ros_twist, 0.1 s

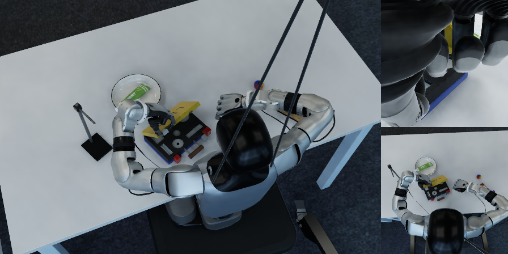R 262 -77 87, -34 25 -91, 46 89 7, 0, tips -42 85 123, -38 98 122, -32 75 77, -47 78 73, -57 80 60. L 244 132 148, -56 -11 -82, 44 -88 -19, 20, tips 14 79 130, 12 113 129, 14 82 77, 29 84 75, 42 84 66. Camera -418 243 1305, 49 -14 -86, -28 -96 0

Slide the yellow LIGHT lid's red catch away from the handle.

right_twist: {linear: {x: 0.000, y: 0.000, z: 0.000}, angular: {x: 0.00, y: 0.00, z: 0.00}}
right_gripper: {position: 0.000}
right_thumb: {thumb_x: 0.000, thumb_y: 0.000, thumb_z: 0.000}
right_index: {index_x: 0.000, index_y: 0.000, index_z: 0.000}
right_middle: {middle_x: 0.000, middle_y: 0.000, middle_z: 0.000}
right_ring: {ring_x: 0.000, ring_y: 0.000, ring_z: 0.000}
right_little: {little_x: 0.000, little_y: 0.000, little_z: 0.000}
left_twist: {linear: {x: 0.023, y: 0.010, z: 0.018}, angular: {x: -0.10, y: 0.18, z: -0.02}}
left_gripper: {position: 0.000}
left_thumb: {thumb_x: 0.000, thumb_y: 0.000, thumb_z: 0.000}
left_index: {index_x: 0.000, index_y: 0.000, index_z: 0.000}
left_middle: {middle_x: 0.000, middle_y: 0.000, middle_z: 0.000}
left_ring: {ring_x: 0.000, ring_y: 0.000, ring_z: 0.000}
left_little: {little_x: 0.000, little_y: 0.000, little_z: 0.000}
